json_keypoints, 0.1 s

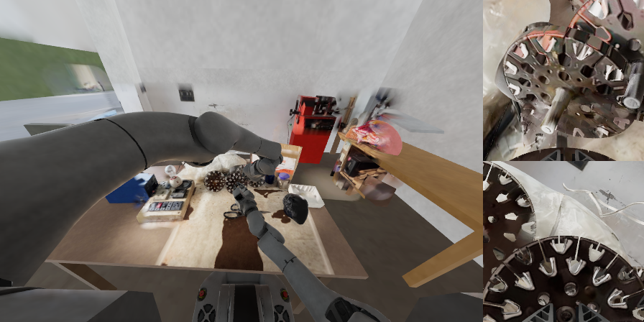R 514 49 76, 94 31 -17, 35 -77 54, 14. L 555 1 113, 63 29 -73, -36 -72 -60, 6. Base. Camera -111 26 641, 85 0 -53, 0 -100 1
{"right": {"points": [401.6, 11.6, 95.8, 508.0, 61.8, 66.8, 519.7, 36.1, 84.8]}, "left": {"points": [480.0, -33.6, 199.7, 550.4, -8.2, 105.0, 559.7, 10.4, 120.4]}, "base": [0.0, 0.0, 0.000]}

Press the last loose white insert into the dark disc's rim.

{"right": {"points": [401.6, 11.5, 95.8, 508.6, 60.4, 67.6, 519.1, 37.4, 83.8]}, "left": {"points": [480.5, -33.0, 200.2, 548.7, -12.1, 101.8, 562.7, 15.7, 125.0]}, "base": [-0.2, 0.1, -0.001]}
